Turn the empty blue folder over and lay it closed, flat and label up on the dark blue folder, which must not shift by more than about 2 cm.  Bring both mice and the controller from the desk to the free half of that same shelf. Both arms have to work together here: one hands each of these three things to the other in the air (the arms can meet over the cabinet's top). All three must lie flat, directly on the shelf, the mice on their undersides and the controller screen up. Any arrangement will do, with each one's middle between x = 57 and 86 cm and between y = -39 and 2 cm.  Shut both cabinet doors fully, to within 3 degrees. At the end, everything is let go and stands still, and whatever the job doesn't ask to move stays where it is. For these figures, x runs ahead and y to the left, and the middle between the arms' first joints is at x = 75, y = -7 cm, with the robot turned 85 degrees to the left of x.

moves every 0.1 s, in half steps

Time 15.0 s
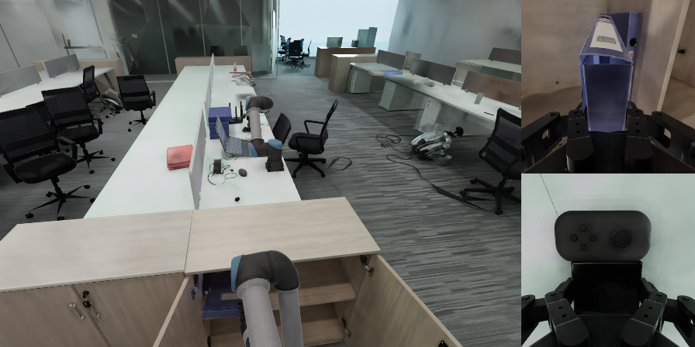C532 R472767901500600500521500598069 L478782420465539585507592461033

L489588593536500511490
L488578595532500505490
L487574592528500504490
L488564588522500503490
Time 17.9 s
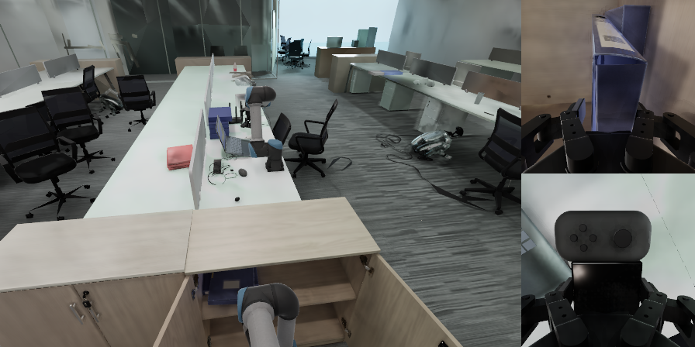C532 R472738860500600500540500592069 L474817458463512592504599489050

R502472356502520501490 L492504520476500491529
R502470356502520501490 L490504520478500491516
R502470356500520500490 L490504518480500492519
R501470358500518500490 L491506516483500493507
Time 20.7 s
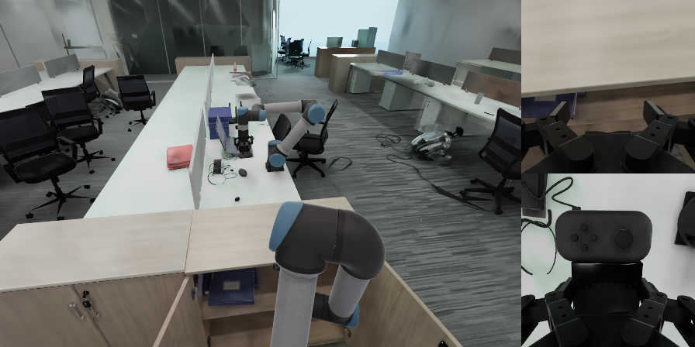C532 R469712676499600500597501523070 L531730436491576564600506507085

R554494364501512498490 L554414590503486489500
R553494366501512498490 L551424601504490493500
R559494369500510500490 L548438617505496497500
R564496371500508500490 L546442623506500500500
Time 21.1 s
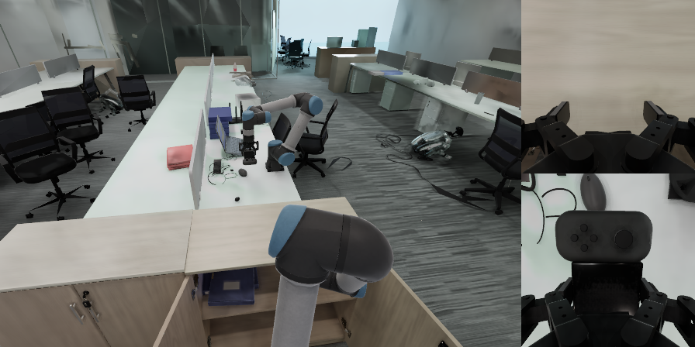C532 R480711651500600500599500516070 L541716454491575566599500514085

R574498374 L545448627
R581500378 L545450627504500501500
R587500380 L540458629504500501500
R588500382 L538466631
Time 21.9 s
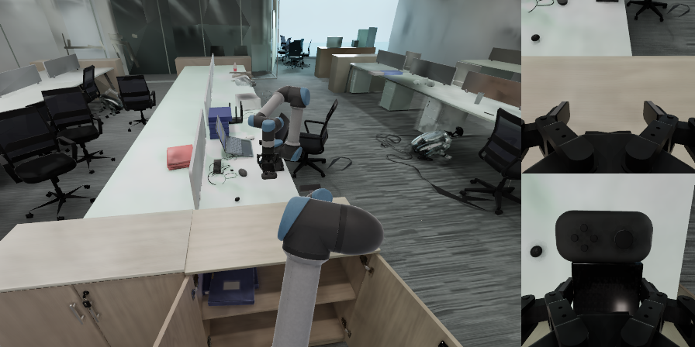C532 R514711604500600500599500515070 L555702506491571570599500513085

R588502382 L511502614
R589506381 L508502597502500501500
R585510378 L504502564
R583512377 L500502542
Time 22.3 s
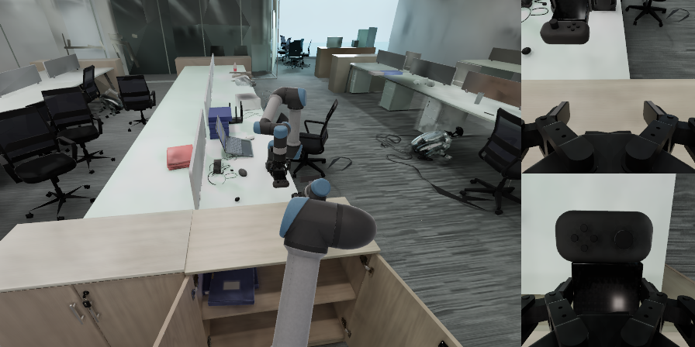C532 R528711585500600500599500514070 L557702522491570571599499513085

R580516376 L497502516
R578518373 L498502508
R576520375 L496502501
R575520378 L496502501
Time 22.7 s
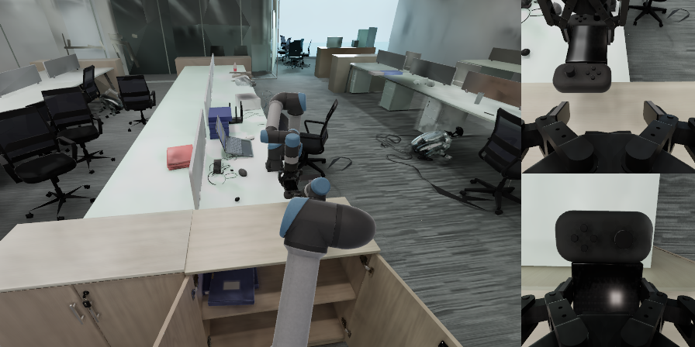C532 R544714560500600500599500514070 L557702524491570570599500513085

R565520396 L496502501
R556518412 L498502499
R536514442 L498502499
R525512459
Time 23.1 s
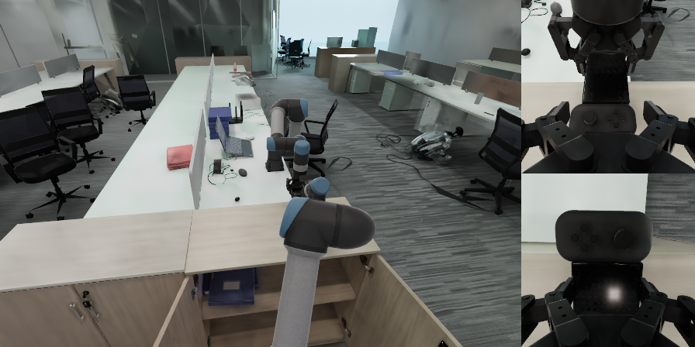C532 R553716545500600500599500514070 L557702524491571570599500513085

R510508482
R505506491
R501506498
R502504499
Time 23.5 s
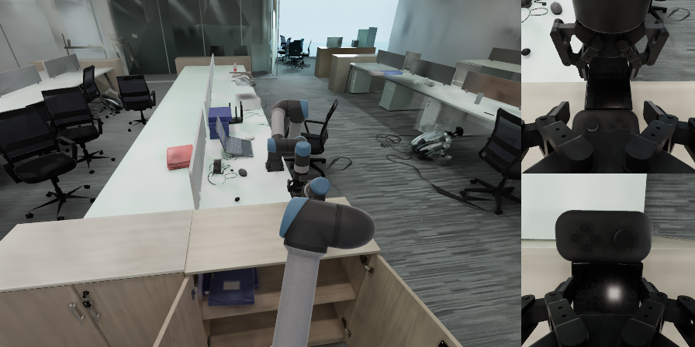C532 R554716544500600500599500514070 L556702524491571570599500513085

hold
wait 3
L499512518
L500522535
L499538552500502500500
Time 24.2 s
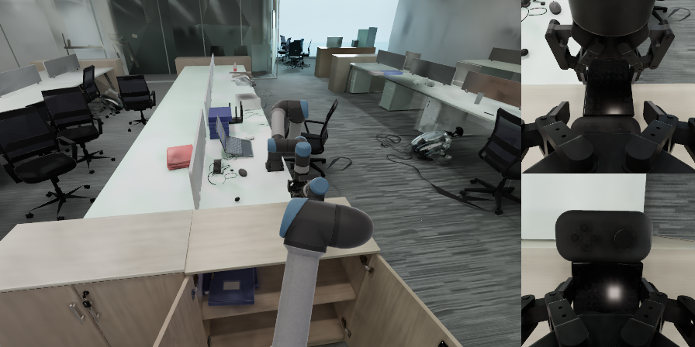C532 R554717544500600500599500514070 L556705528491571570599500513085

L498542556
L496542549
L496536541
L496526526
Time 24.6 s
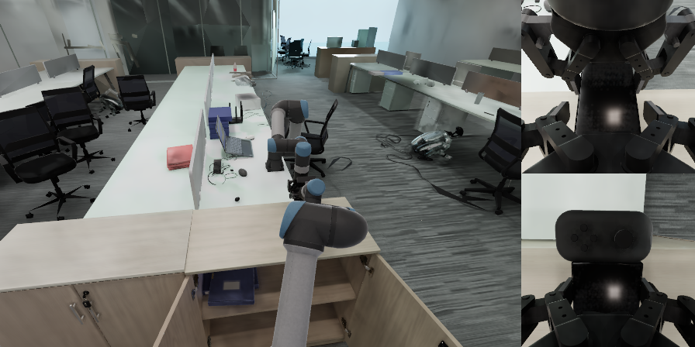C532 R554717544500600500599500514070 L556713536491571570599500513085

L497516518
L498506508
L501500504
L502496501500500500460
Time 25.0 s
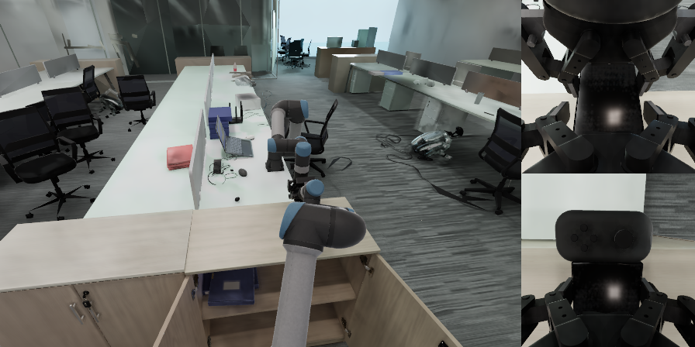C532 R554717544500600500599500514070 L555714538491571570599500513084

L501494498500500500460
L501494498500500500460
L501492498500500500460
L500492500500500500460
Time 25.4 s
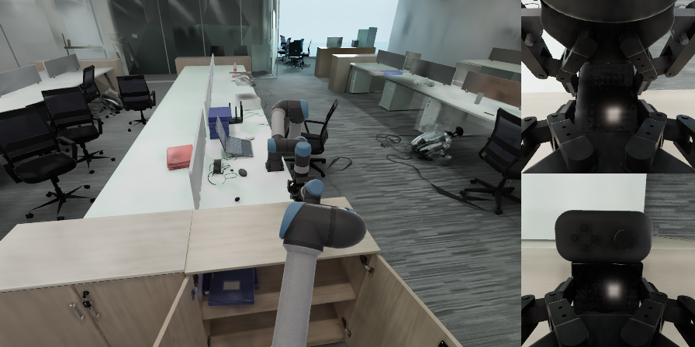C532 R554717544500600500599500514070 L556714538491571570599500512069

L500492500502500501460
R500498500500502500515 L500492500
R500494500500502500515 L500492500
R498474508500502500515 L500494500
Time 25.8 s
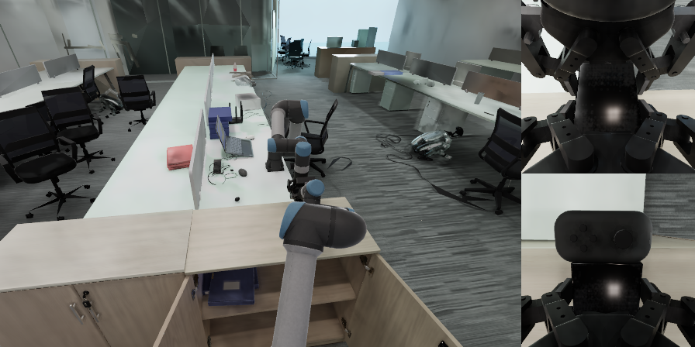C532 R554716544500600500599500513079 L556714537491571570599500512069

R496454513500500500511 L500494500
R481442536500500500495 L500496471
R468442551500500500495 L502496440498500499490
R448456582500500500495 L502498403
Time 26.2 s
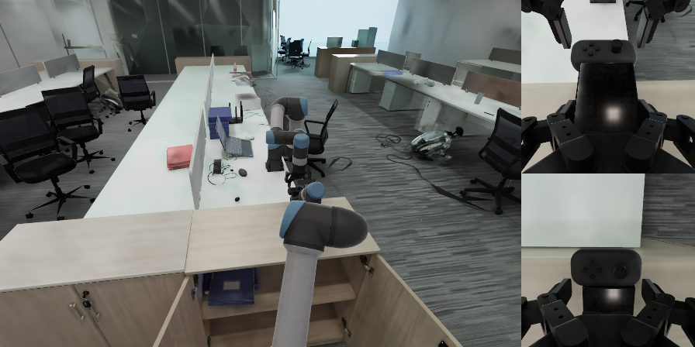C532 R550707551500600501599500514080 L555715530491572569599500512069

R436468600 L503496386
R422486620 L505496368500500500490
R415492627 L506494357498500499490
R410500630 L505494353
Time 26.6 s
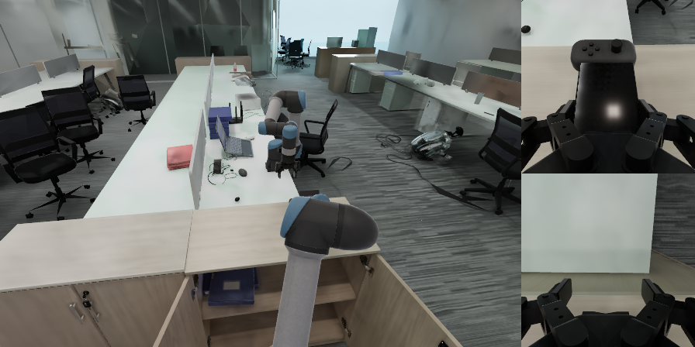C532 R537704572500600501599500514080 L555715505491573568599501513069

R410502630 L505496353499500498490
R407506626 L504496355
R405510626 L505498353499500498490
R404512623 L505498353498500499490
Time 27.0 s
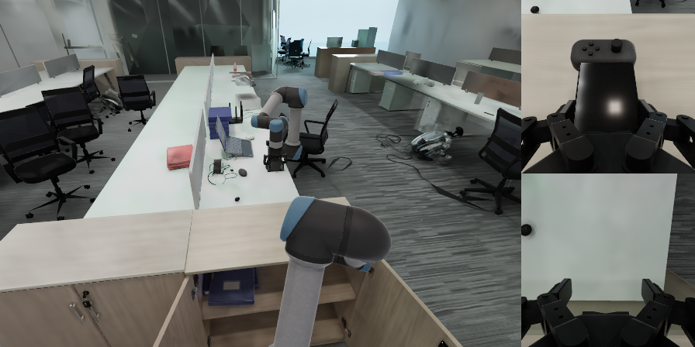C532 R520705595500600501599500514080 L555716478491574566599500513069

R401514625 L505498353
R402514623 L505498353498500499490
R402514623 L502500354
R404516623 L500504356494500498490
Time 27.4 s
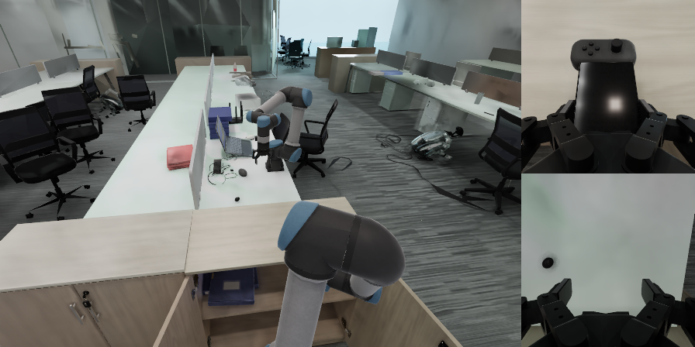C532 R502707618500600500599500514080 L555717450491576565599501513069

R401516625 L498510355492500498490
R405516626 L494524360487500496490
R409514627500502500500 L491536364484500497490
R418514632500506500500 L485560383482500497490
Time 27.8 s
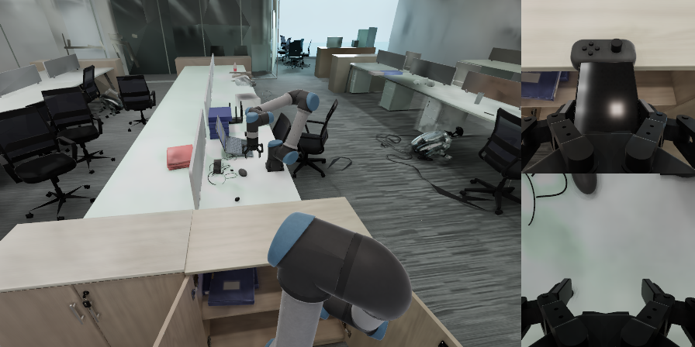C532 R485710641500600500599500513080 L553722424492581557599500513069

R425514636500508500500 L483576399482500497490
R434512643500510500500 L482602430486500498490
R439510645500510500500 L482614451490500499490
R443508646500512500500 L481626482
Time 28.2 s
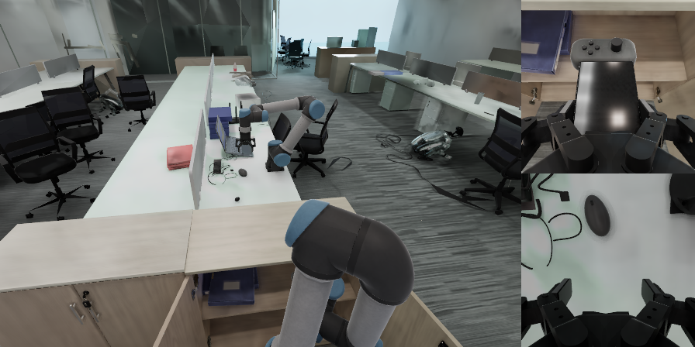C532 R473711663500600500600500508080 L550738412493586551599500514069

R446510644500514500500 L479626500
R449510648500514500500 L478624531502500501490
R451510648501514498500 L477618549504500499490
R463510648501516498500 L474610580508500500490
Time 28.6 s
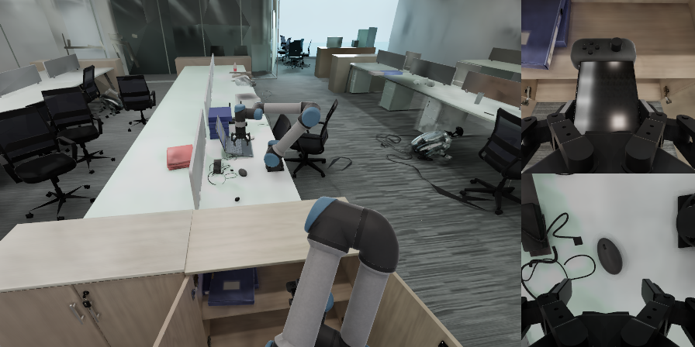C532 R462712693500600500600500498080 L546763417493585552599500514069

R476514647501518498500 L473604594510500501490
R497516647500522500500 L474598607514500502490
R511516650500524500500 L473596609514500502490
R527518652500526500500 L471596610514502502490
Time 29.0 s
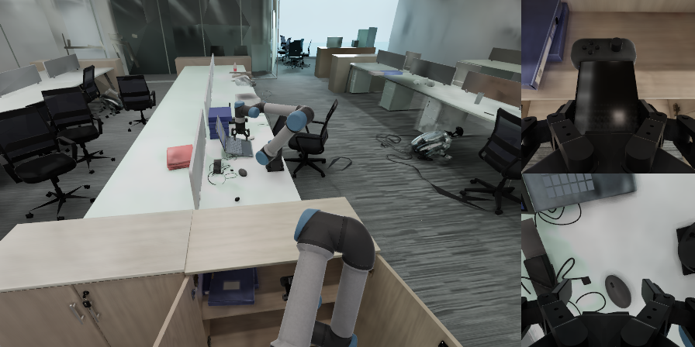C532 R461714717500600500599500486080 L541779434492581558599500514069

R533518652500528500500 L471596610512502502490
R538520650500528500500 L471598610512500502490
R538520650500528500500 L473598611512500502490
R538522650501528498500 L474596607511500503490
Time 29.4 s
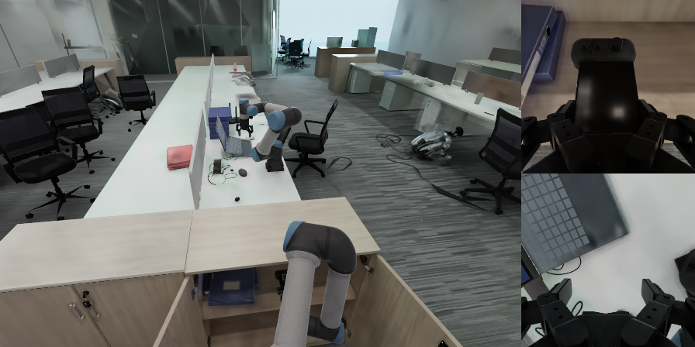C532 R467717745499600500595501469080 L536796455491576564599500514069

R536522651501530498500 L475596603510500503490
R532526650500530500500 L480592594508500502490
R527530650500530500500 L481588588
R521536651500530500500 L487574571
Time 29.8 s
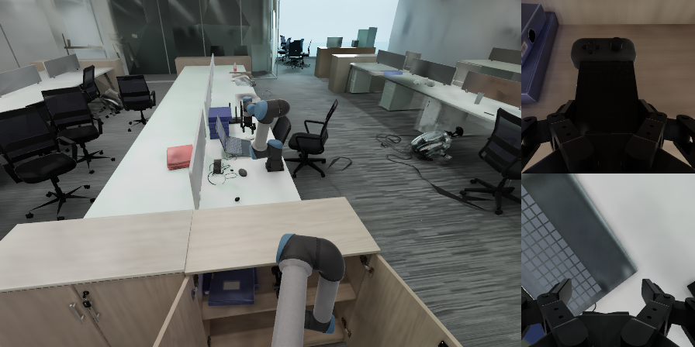C532 R473722776500600500586500449080 L532814476490572568599501513069

R515538651500532500500 L488562559
R513542650500534500500 L493542536
R511544650500534500500 L495530524
R509546649500534500500 L498516508
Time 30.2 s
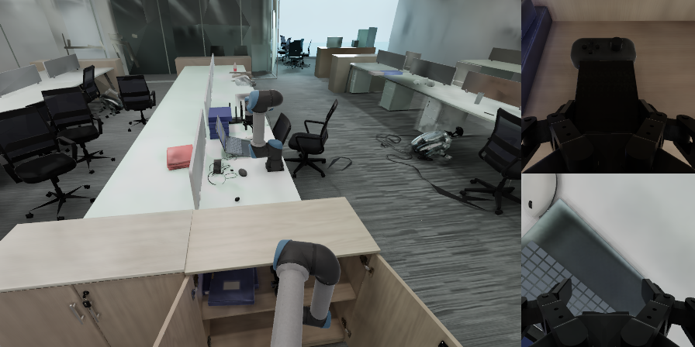C532 R475730804499600500573501432080 L531821483490572568599501513069

R509546649500532500500 L499510504
R509546649498534499500 L501504498
R511546650499534498500 L501504498
R510548645501532498500 L499504498
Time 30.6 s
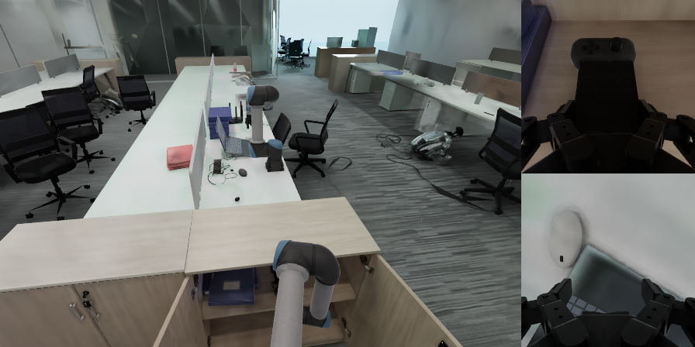C532 R476737828500600500559500420080 L531822483490572568599501513069

R510550639500530500500
R510560612500526500500
R508568590500522500500
R507568554501514498500
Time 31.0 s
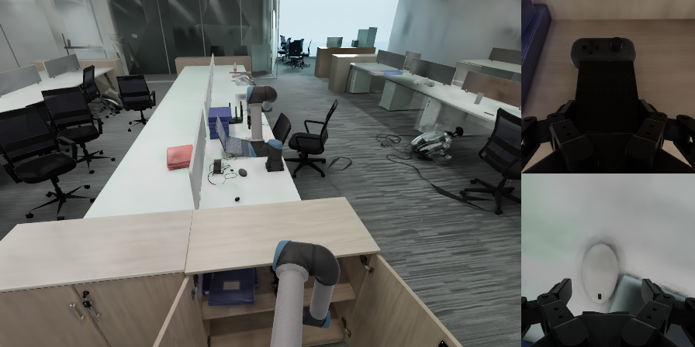C532 R477747850500600500545500411080 L531822483490572568599501513069

R506564535500508500500
R505548512
R505536506
R504518499
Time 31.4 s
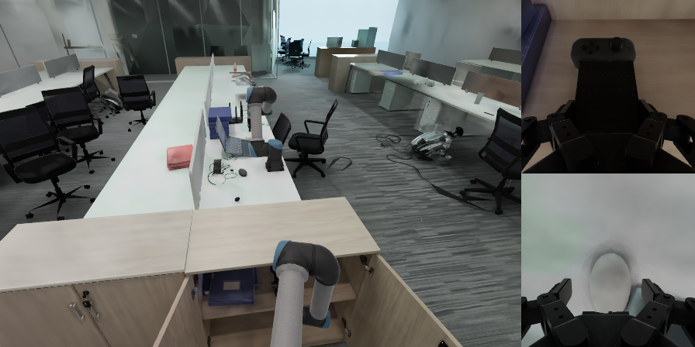C532 R477756854499600500542501409080 L531822483490572568599501513069

R504510499
R505504497
R505504497
R502504499
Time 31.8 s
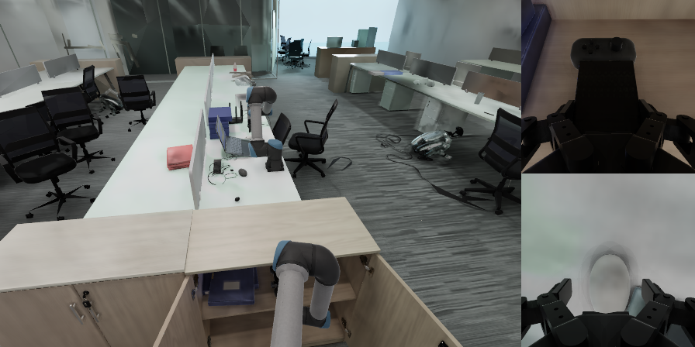C532 R477757854499600500542500409080 L531822483490572568599501513069

hold
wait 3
R501510498 L500508500
R503520497 L500516500
R503532497 L500526500
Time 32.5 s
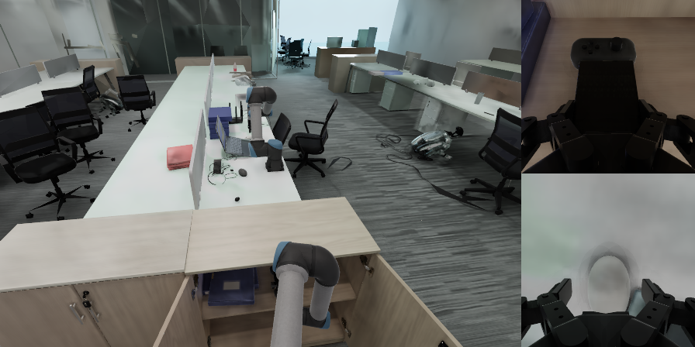C532 R477759854500600500542500409080 L531824483490572568599501513069

R503538497 L500530500
R501540496 L500528500
R502536499 L501524498
R502524499 L501514498
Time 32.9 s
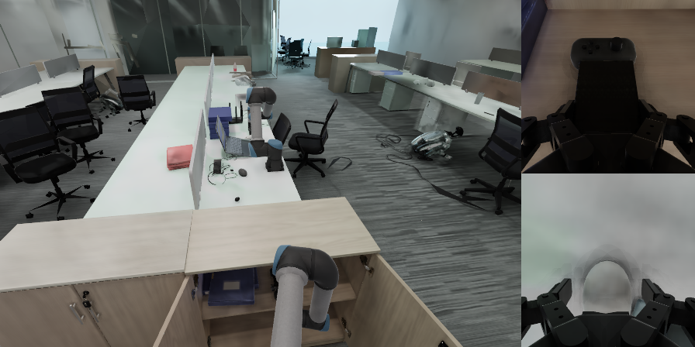C532 R478766854500600500542500409080 L531828483490572568599501513069

R500516500 L500510500
R501508498 L502504501
R500504500
R500498500500500500460 L501498496499500502516
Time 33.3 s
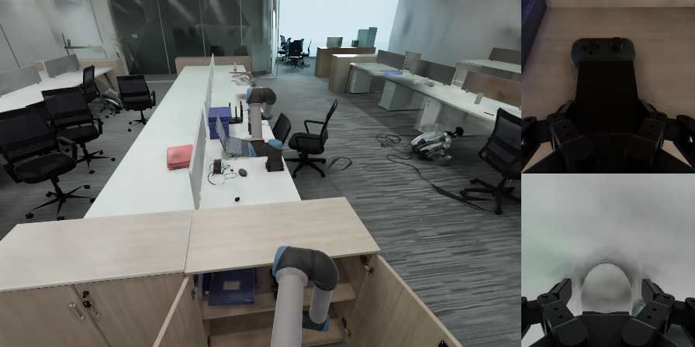C532 R478768853500600500542500409080 L531830483490572568599501513069

R500494500500500500460 L502496494499500502516
R500492500500500500460 L502494494500500500516
R499490502500500500460 L503492497500500500511
R499492502500500500460 L504492499
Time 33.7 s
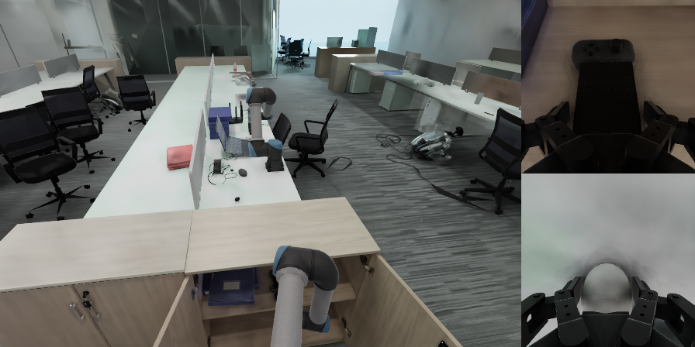C532 R478767853500600500542500409056 L530829482490572568599502513085

R499490502500500500460 L504494501
R499492502500500500460 L503496503
R499492504 L503496503
R499494504 L503496503
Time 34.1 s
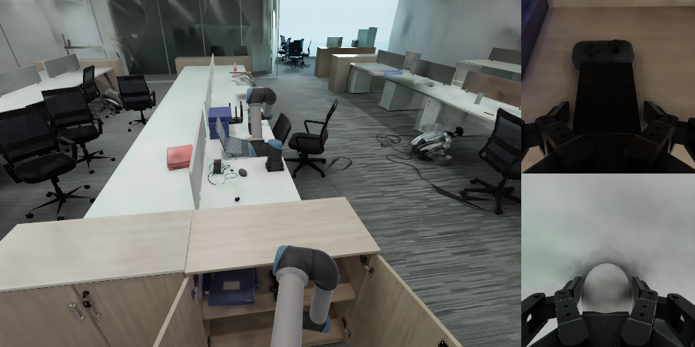C532 R478767853500600499542499409056 L531829482489572568599502513085

R499494504 L504498501
R499496502
hold
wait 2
R499478498 L502484486
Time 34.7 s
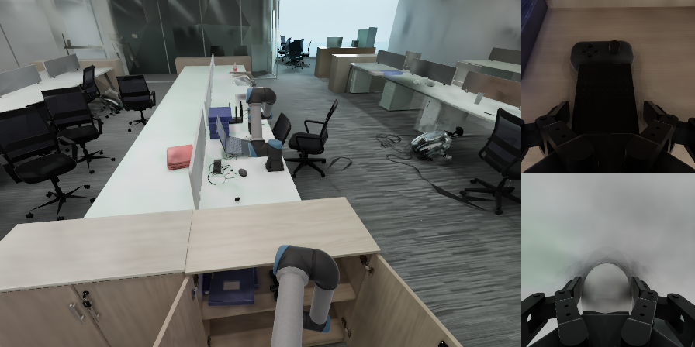C532 R478766853500600499542499409056 L531829482490572568599502513085

R499456498 L505468470
R499432481502496501490 L507444450
R498424466502494501490 L508434438
R498418432500488500490 L511416422
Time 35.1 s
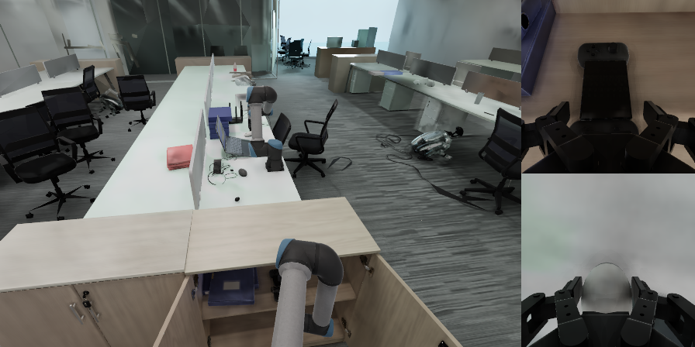C532 R478754849500600500544500410056 L532819472489573568599502513085

R495420413500484500490 L514408414501500498500
R494428383500476500490 L515398404
R493436372500474500490 L515396402499500498500
R492444360500470500490 L516394400
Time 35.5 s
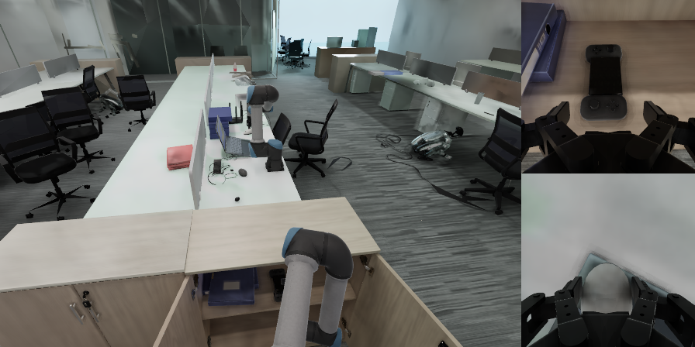C532 R477741829500600500556500417056 L535800454490573567599501513085

R493448358500468500490 L516392400497500497500
R492452355500464500490 L517388411
R491452357498464499490 L519382422
R491452357498466499490 L523374444498500499500
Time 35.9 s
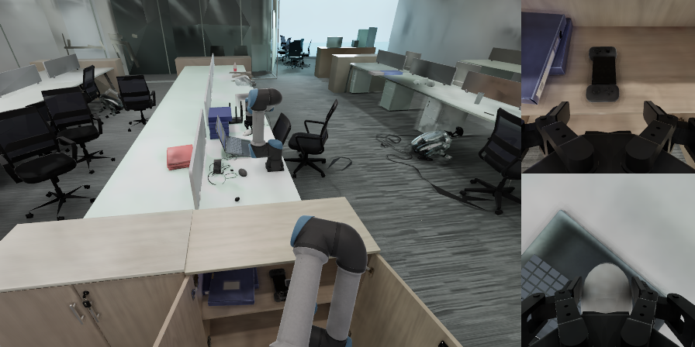C532 R476732806500600500571500430056 L537782440491574566599500513085

R491452357500466500490 L525368458496500499500
R489456357500466500490 L532362478
R487460356500466500490 L535360490496500499500
R482466354498468499490 L536358505
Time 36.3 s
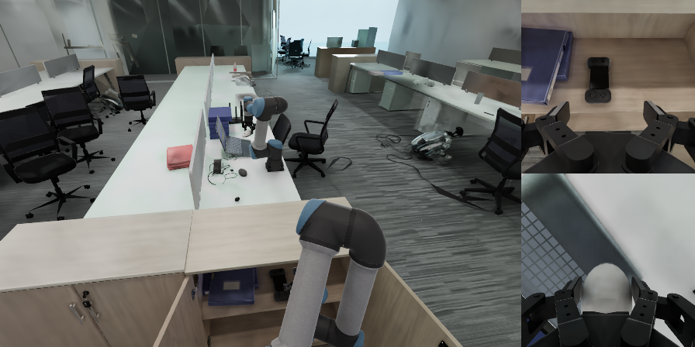C532 R473722776500600500586500448056 L544754434491576564599500513085

R478472353500468500490 L536356513
R472480351500470500490 L537364530
R469484353500470500490 L538372541
R468486352498472499490 L533388564
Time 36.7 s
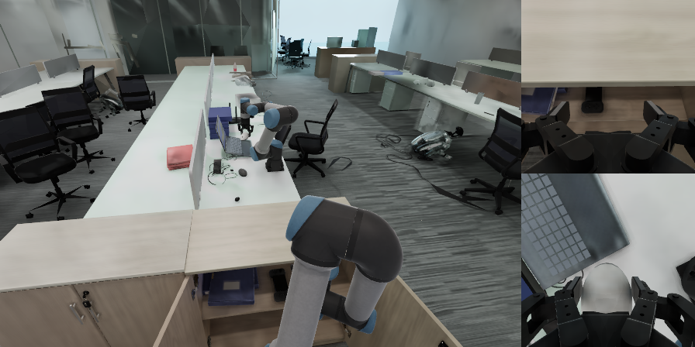C532 R468717749500600500594501466056 L550730440491577564599500513085

R467488354498472499490 L529398582504500501500
R468490352498472499490 L522416607
R468488352500472500490 L518428620506500502500
R473488354500474500490 L512440631506500500500
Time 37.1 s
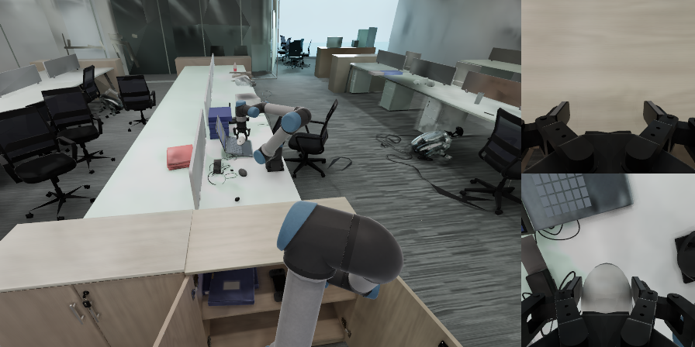C532 R462715722500600500599501483056 L555714459491575566599500513085

R479488356500476500490 L513444636506500500500
R498490355499478498490 L510454639
R512490357499480498490 L508460640504500501500
R533492357500484500490 L503474643
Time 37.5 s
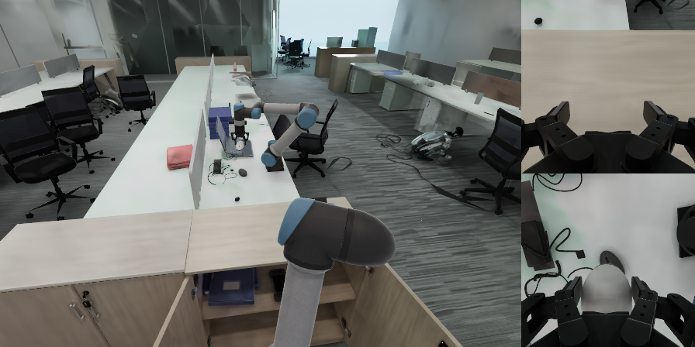C532 R461713699500600500600500495056 L557705482491573568599500513085

R543494358500486500490 L500482644504500501500
R551496359500486500490 L496494643
R553496359501486498490 L494500643
R555496360500486500490 L494506624
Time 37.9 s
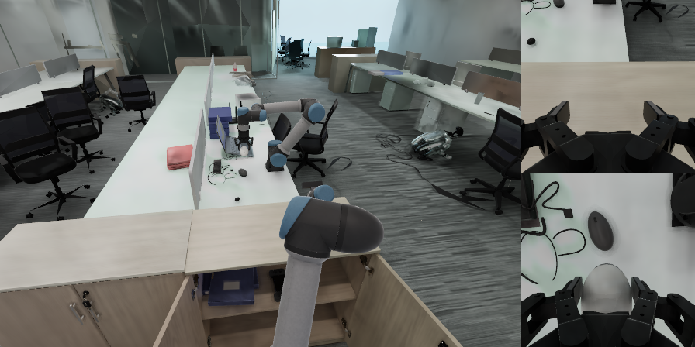C532 R471711669500600500600500506056 L557702511491571570599500513085

R555496360500488500490 L495506605502500501500
R560498366500490500490 L496508568
R564498365501492498490 L494508546
R575498370500494500490 L494508519
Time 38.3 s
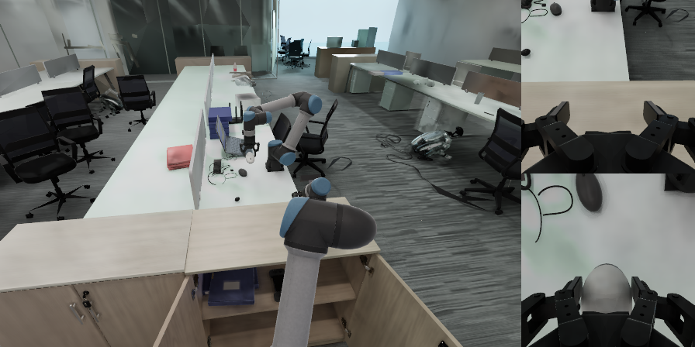C532 R483711645500600500599500512056 L557701523491570571599500513085

R580500374 L495508509
R587502378 L498508501
R589502379 L498508501
R593502380 L498508501
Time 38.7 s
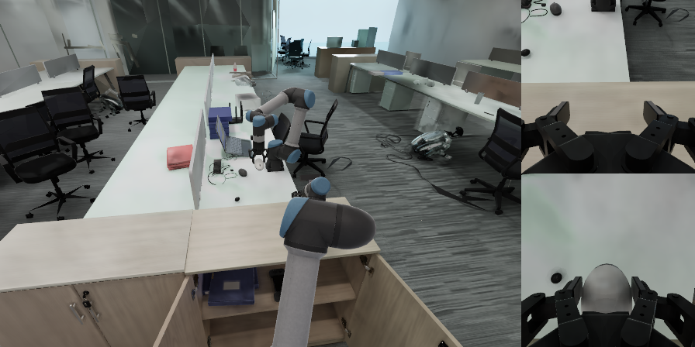C532 R499710622500600500599500513056 L557702524491570570599500513085

R594502382 L498506501
R594502382
R594502382
R591504379
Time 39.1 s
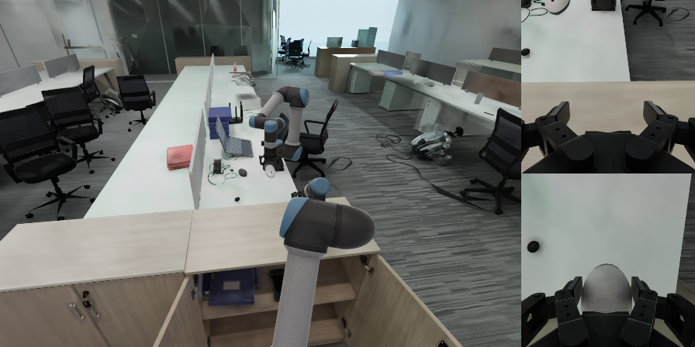C532 R516710600500600500599500513056 L557702524491571570599500513085

R591506379
R588510376
R588514376
R582518374
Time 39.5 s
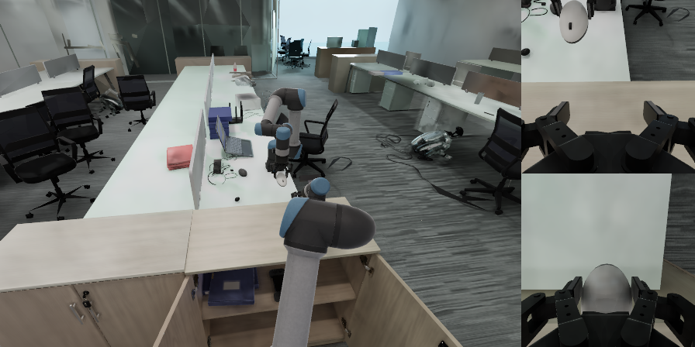C532 R533711578500600500599500513056 L557702524491571570599500513085

R582520374
R578522373
R577522377
R566522394
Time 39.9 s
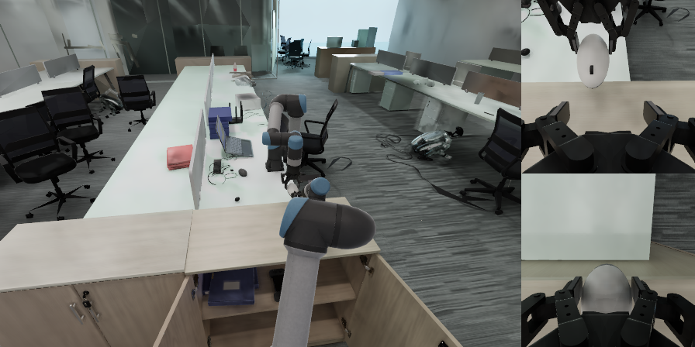C532 R545714557500600500599500513056 L557702524491571570599500513085

R556520411
R539516441
R527512458
R512508483
